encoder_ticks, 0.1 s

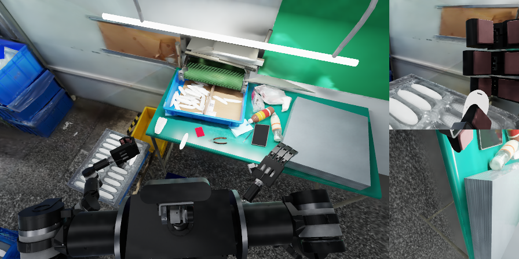R joints 95 -77 -132 -110 -91 87 63, 351 -483 108, 93 -1 -36, -1 -100 1, 117, tips -37 84 167, 70 211 227, 66 239 202, 66 258 170. L joints 57 80 50 18 -71 -86 19, 607 393 -58, 31 -34 -89, -81 39 -43, 0, tips -13 -101 155, -30 -115 135, -29 -111 92, -29 -130 68. Camera -85 -36 1259, 52 -3 -86, -5 -100 0
3128,1174,542,801,1012,3039,2765,117,-37,84,167,70,211,227,66,239,202,66,258,170,2694,2956,2615,2258,1243,1069,2263,0,-13,-101,155,-30,-115,135,-29,-111,92,-29,-130,68

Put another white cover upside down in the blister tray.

3128,1174,542,801,1012,3039,2765,117,-37,84,167,69,211,227,66,239,202,66,258,170,2730,2955,2609,2287,1233,1050,2267,0,-13,-101,156,-30,-114,135,-28,-112,92,-28,-130,68
